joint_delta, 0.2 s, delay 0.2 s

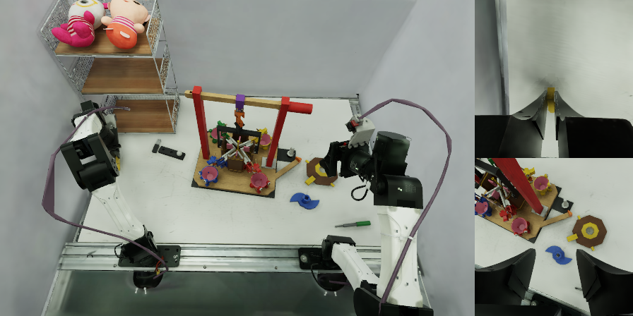R joints -5 52 72 -58 -22 -10, 230 -266 297, 77 31 -56, 32 -94 -8, 60. L joints 27 127 100 -52 3 12, 391 508 29, 21 4 -98, 25 -97 1, 10. Camera -160 31 953, 51 -2 -86, 1 -100 3

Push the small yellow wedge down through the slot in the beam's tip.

R500500500500500500501 L507418489450501507490
